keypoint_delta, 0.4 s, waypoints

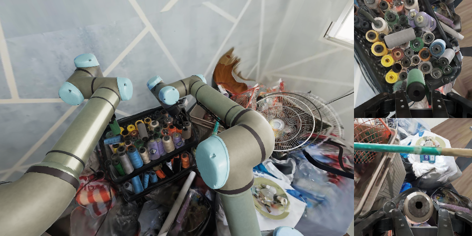R 26 727 634, 48 87 -13, -26 0 -97, 49. L -341 603 580, -1 100 1, 0 1 -100, 36. Camera 905, -2 72 69, 100 3 0

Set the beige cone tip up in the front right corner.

R501527500490500460511500539 L500500500499499536500500465
